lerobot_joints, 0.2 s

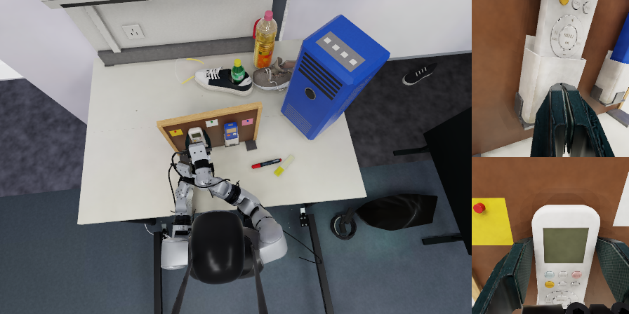R joints -51 9 36 0 29 35 -58, 384 79 202, 99 13 -1, 13 -99 1, 53. L joints -7 7 -2 1 -20 -4 -21, 358 84 97, 91 -39 15, -41 -89 22, 0. Camera 28 -39 1004, 31 -2 -95, -7 -100 -1
{"right_j1.pos": -51.0, "right_j2.pos": 8.6, "right_j3.pos": 35.7, "right_j4.pos": -0.2, "right_j5.pos": 28.9, "right_j6.pos": 35.3, "right_j7.pos": -58.5, "right_grip.pos": 64, "left_j1.pos": -7.4, "left_j2.pos": 7.0, "left_j3.pos": -2.3, "left_j4.pos": 0.9, "left_j5.pos": -20.2, "left_j6.pos": -4.4, "left_j7.pos": -20.9, "left_grip.pos": 0}

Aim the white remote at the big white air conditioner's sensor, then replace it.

{"right_j1.pos": -51.1, "right_j2.pos": 8.6, "right_j3.pos": 35.7, "right_j4.pos": -0.2, "right_j5.pos": 28.9, "right_j6.pos": 35.3, "right_j7.pos": -58.5, "right_grip.pos": 14, "left_j1.pos": -7.9, "left_j2.pos": 6.9, "left_j3.pos": -2.2, "left_j4.pos": 1.5, "left_j5.pos": -19.8, "left_j6.pos": -4.4, "left_j7.pos": -20.8, "left_grip.pos": 0}
